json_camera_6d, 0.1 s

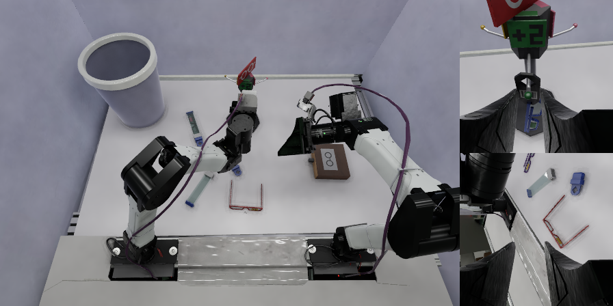R 157 -7 737, -89 9 45, 45 2 89, 35. L 49 -162 845, 9 -87 48, 100 8 -4, 25. Camera 851, 0 -49 -87
{"right": {"position": [0.157, -0.007, 0.737], "rotation": [-0.075, -0.996, 0.056, 0.451, 0.016, 0.893], "gripper": 0.035}, "left": {"position": [0.049, -0.162, 0.845], "rotation": [0.004, -0.486, -0.874, 0.996, 0.080, -0.040], "gripper": 0.025}}

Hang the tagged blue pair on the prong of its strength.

{"right": {"position": [0.157, -0.007, 0.737], "rotation": [-0.076, -0.996, 0.055, 0.449, 0.015, 0.894], "gripper": 0.036}, "left": {"position": [0.049, -0.174, 0.854], "rotation": [0.003, -0.485, -0.874, 0.997, 0.074, -0.038], "gripper": 0.000}}
